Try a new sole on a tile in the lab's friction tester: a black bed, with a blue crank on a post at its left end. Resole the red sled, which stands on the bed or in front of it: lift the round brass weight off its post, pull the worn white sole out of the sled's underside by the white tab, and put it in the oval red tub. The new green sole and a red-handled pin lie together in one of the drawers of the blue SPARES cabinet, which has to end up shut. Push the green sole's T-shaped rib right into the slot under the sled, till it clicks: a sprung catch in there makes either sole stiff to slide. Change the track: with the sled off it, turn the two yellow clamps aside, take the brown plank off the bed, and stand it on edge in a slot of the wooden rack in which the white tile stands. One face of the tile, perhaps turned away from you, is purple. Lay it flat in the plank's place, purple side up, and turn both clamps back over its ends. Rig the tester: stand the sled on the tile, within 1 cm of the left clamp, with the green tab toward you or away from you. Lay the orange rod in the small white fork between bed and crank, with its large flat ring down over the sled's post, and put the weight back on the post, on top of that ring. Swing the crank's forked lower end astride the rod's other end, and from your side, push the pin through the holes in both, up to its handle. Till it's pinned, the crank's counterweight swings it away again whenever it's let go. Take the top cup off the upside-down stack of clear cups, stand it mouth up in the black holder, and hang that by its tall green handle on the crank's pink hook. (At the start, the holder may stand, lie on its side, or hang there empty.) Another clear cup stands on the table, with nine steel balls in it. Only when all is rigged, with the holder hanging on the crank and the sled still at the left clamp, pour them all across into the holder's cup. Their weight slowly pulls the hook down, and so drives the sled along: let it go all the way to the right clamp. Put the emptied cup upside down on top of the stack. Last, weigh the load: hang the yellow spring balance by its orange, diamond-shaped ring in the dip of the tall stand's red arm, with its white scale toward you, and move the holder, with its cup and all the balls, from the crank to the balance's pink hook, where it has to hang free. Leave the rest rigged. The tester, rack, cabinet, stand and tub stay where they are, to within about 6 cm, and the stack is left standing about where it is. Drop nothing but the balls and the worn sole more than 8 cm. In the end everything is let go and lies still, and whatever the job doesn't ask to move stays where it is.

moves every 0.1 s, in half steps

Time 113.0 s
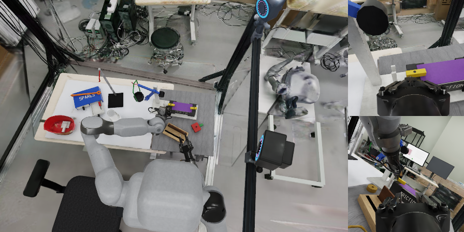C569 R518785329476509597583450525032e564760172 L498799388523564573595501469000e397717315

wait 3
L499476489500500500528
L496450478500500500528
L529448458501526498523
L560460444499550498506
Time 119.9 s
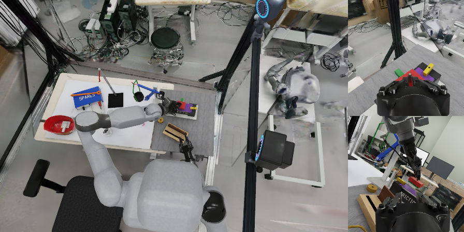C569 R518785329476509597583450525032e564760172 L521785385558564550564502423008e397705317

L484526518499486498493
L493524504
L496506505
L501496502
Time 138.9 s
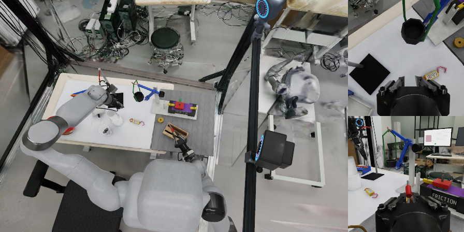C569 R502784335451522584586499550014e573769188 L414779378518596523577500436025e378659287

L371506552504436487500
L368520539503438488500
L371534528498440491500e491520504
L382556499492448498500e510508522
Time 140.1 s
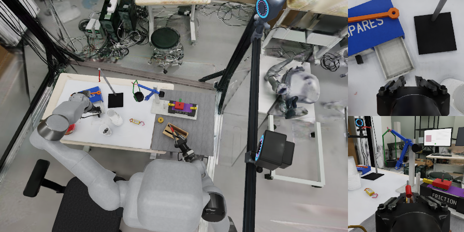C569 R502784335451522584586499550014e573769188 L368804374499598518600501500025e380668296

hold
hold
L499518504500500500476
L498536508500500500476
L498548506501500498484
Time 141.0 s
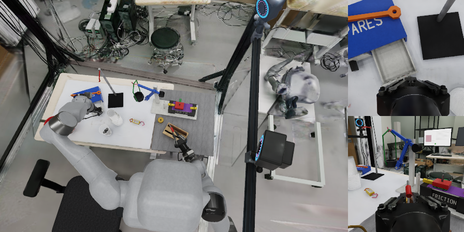C569 R502784335451522584586499550014e573769188 L366814380500597523600500500000e383675302

L481500551516500501500
L481500551516500501500
L479500550517500499500
L479500550517498499500
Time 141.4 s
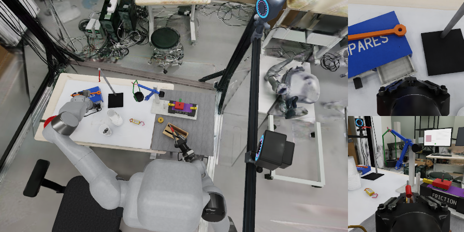C569 R502784335451522584586499550014e573769188 L363814391500594534600500499000e383679304

L478500548516498501500
L482500541512500501500
L484500533508500500500
L487500530
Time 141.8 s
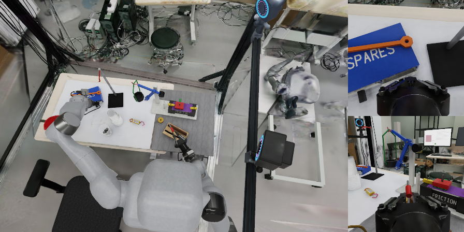C569 R502784335451522584586499550014e573769188 L359814398499591541600501500000e383683305

L492500527
L495498517
L498498508
L498496506
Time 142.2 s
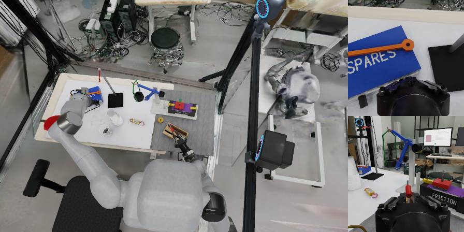C569 R502784335451522584586499550014e573769187 L359814401499591541600501500000e384685306

L499498504
L499498504
L499498504
L499498504
L499498504
L499498504
L499498504
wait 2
L501474498500500500540
L501448496500500500540
L502424501504508501538
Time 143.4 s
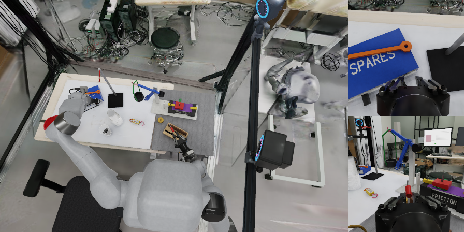C569 R502784335451522584586499550014e573769187 L359808401499591542600501498032e383681305

L498416506508516502518
L506448516512534503506
L506478531519548507500
L500502529519550507500
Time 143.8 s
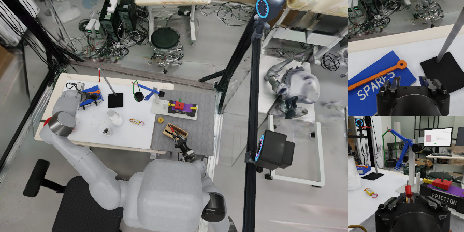C569 R502784335451522584586499550014e573769187 L361797407509585551596507472044e382677302

L497512526516548509500
L492512521512536508500
L496510515509526505500e494538507
L500506508503514503500
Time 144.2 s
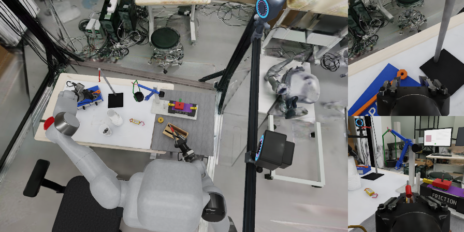C569 R502784335451522584586499550014e573769187 L361798412518581556585515450044e382685304

L498506499
L498506493
L500506492
L500506492
L500506494
L500506494
L500506494
L500504494
L500504494
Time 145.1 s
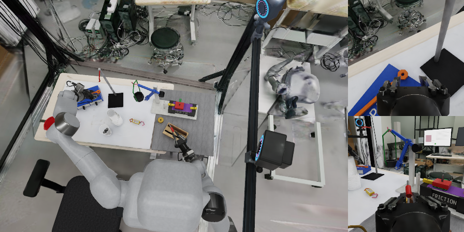C569 R502784335451522584586499550014e573769187 L360798412518581556585515450044e382686305

L499504496
L501504496
L501504496
L501502496
L499502496
L499502496
L501502496
L501504496
L501502496
L501502496
L495514511500498500500
L488526528501494498500
L486534534
L486534534499496502500
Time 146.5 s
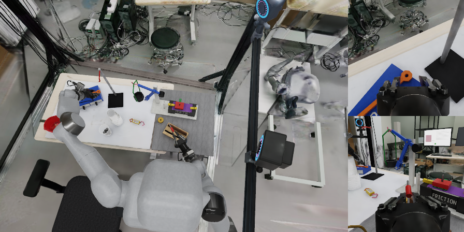C569 R502784335451522584586499550014e573769187 L358803417517581556587514452044e384694308

L490528522
L499522512
L500520506
L503520505
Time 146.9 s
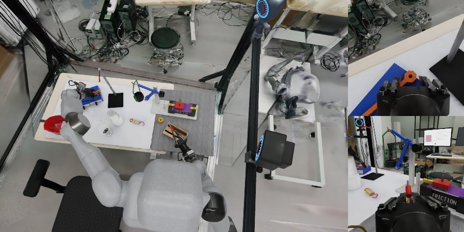C569 R502784335451522584586499550014e573769187 L357807420516581557587515453044e386701310

L503514503
L504506501
hold
hold
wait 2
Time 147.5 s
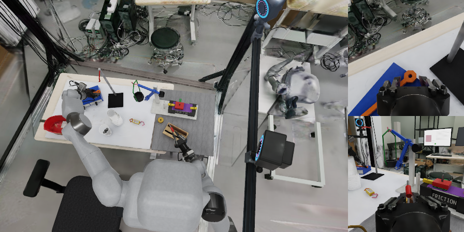C569 R502784335451522584586499550014e573769187 L357808420516581557587515453044e387703310

L502500499500500500460
L502500499500500500460
L498500499500500500467
L498500499500500500471
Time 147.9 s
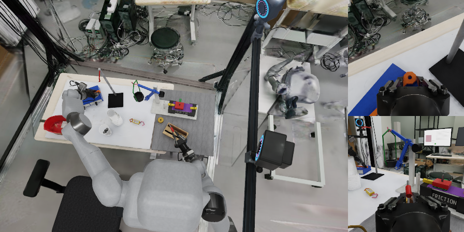C569 R502784335451522584586499550014e573769187 L358808420516581557587515453030e387702310

L496500499500500500471
L498502499500500500471
L499482496
L500464494
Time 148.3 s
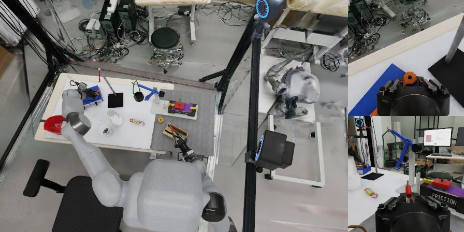C569 R502784335451522584586499550014e573769187 L358807420517581556587515453030e387701310

L515442485501502498490
L532438476499504496490
L564430464500510492490
L584426453503516490490
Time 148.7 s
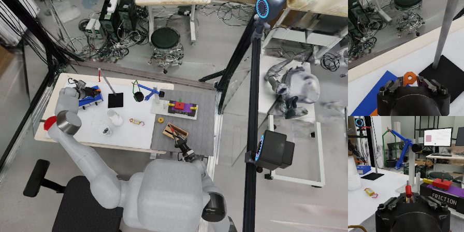C569 R502784335451522584586499550014e573769187 L367794415521580555585513448030e383683304

L599430445503516490490
L603440440503516490490
L612452436503516490490e463442427
L610462434505514491490e458458421
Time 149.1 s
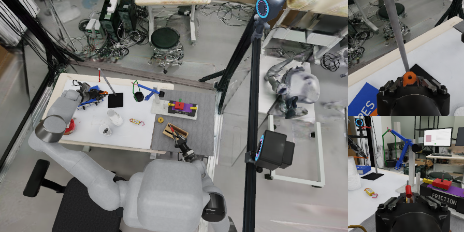C569 R502784335451522584586499550014e573769187 L386783403531578554579511440030e378668292

L619468434507514490490
L619474432507514491490
L618482430506512493490
L618486430506512493490e465502440
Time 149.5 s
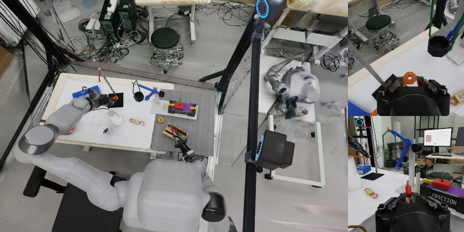C569 R502784335451522584586499550014e573769187 L407778390538574555574511434030e373663281

L623490435506514493490e465514448
L627490443507512491490
L633492451506510493490
L632498454505508495490
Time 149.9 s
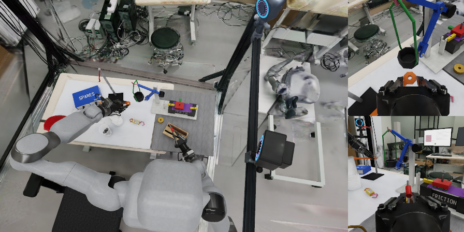C569 R502784335451522584586499550014e573769187 L431777381544570556570512430030e370664276

L635504464505508495490e509508527
L636510468505508497490e518510545
L634516474503506497490
L637516481503506497490
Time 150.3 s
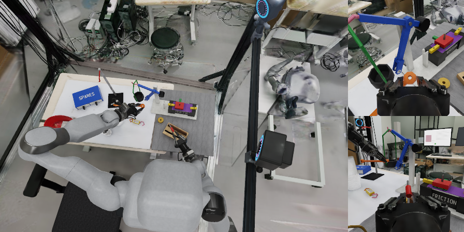C569 R502784335451522584586499550014e573769187 L453778377546567558569514429030e373665284

L635520487
L636522491
L637520494
L635518495499506498490
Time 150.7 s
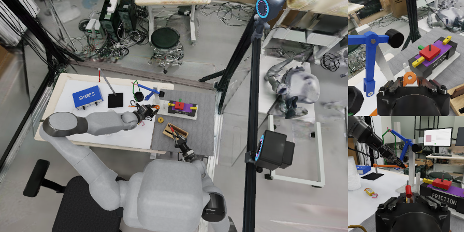C569 R502784335451522584586499550014e573769187 L482782376548567557567514428030e390666303

L633512501492508498490
L629508508488508499490
L629498514480512498490
L625496515469516499490
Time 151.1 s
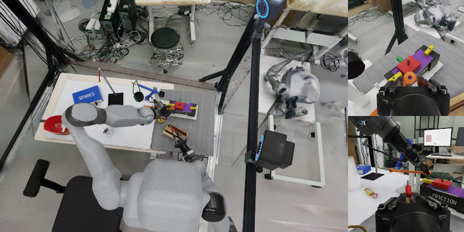C569 R502784335451522584586499550014e573769187 L508785375552574543562503421030e406668315

L589492538477512500490
L559496554488506499490e546524528
L520510554494502500490e524528519
L504512551
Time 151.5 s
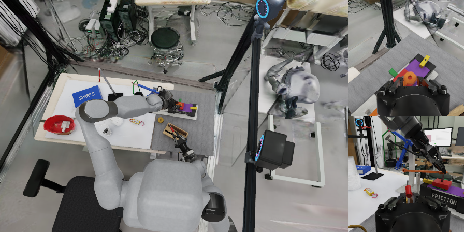C569 R502784335451522584586499550014e573769187 L518785383554577533557495418030e415670320

L495508532
L496504513
hold
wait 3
L500504500507498504490
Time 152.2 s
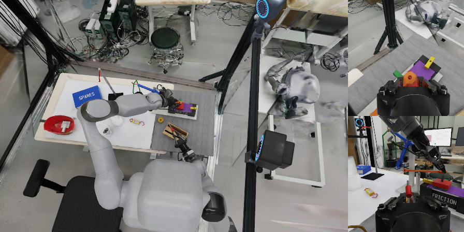C569 R502784335451522584586499550014e573769187 L518785387553577535558496419030e416672321

L499504502515494506490
L506504493517496507490
L506502493517498507490
L504500493511500505490
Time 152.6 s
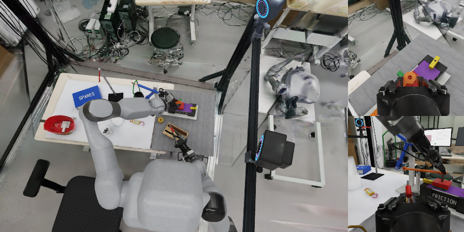C569 R502784335451522584586499550014e573769187 L518786387548575545561508421030e418671321

L502500494
hold
L502496501
L502496501
L502496501
L502496501
L502496501
hold
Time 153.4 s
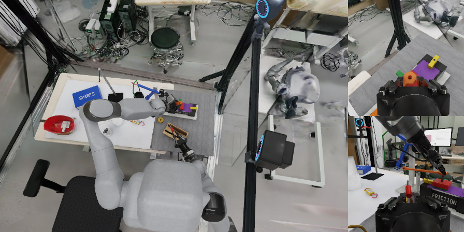C569 R502784335451522584586499550014e573769187 L518786386548575546560509421030e419671321

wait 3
L499506502496498501490
L501512502493498504490
L501516504491500508490
L501522502491500510490
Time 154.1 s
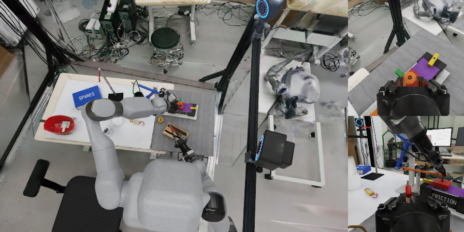C569 R502784335451522584586499550014e573769187 L518789386545579542560508421030e422671322

L499526504491500508490
L499528502493500509490e512522510
L497528503495500505490e501528511
L502528501
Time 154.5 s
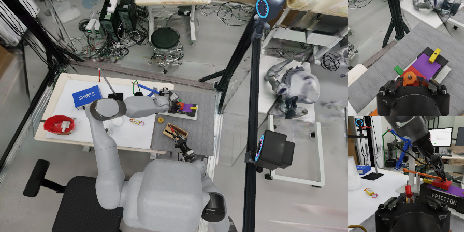C569 R502784335451522584586499550014e573769187 L518794386541582539560507420030e424674324

L499520502
L499510502
L498506499
L498506499
L498506499
L498506499
L496506499
L496506499
L498506499
L498506499
L496506499
L496504499
L496504499
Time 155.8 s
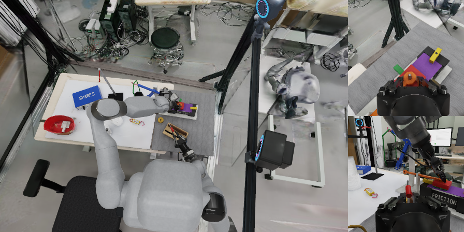C569 R502784335451522584586499550014e573769187 L519795387542582539560507420030e424675324

L497506497498500499529
L497506497498500499529
L497506497498500499526
L497506497498498501509
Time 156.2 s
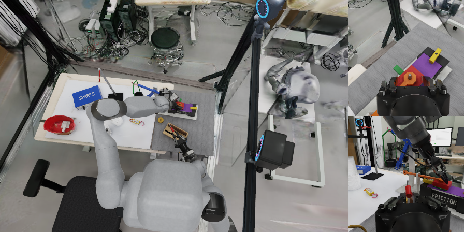C569 R502784335451522584586499550014e573769187 L519795387542582538560507420057e424675324

L497506497
L497506497
L496506499
L496506499
L488484482
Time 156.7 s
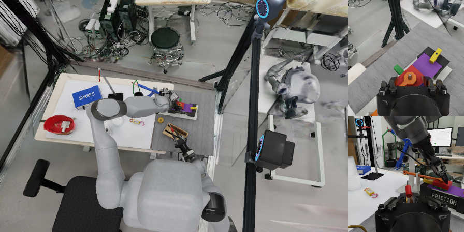C569 R502784335451522584586499550014e573769187 L518794386541583538560506421058e423675323

L480462467
L450462448504494493500
L423474441510486486500
L399508423511478482500
